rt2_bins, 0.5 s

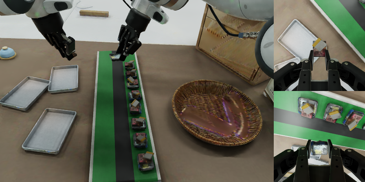R 669 23 111, -15 42 -90, -93 -36 -2, 36. L 611 198 141, 22 -15 -96, -60 -80 -1, 25. Camera 6 -17 516, 75 -3 -66, -1 -100 3

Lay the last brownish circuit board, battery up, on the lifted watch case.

0 128 129 128 127 128 129 255 139 81 129 127 128 88 255
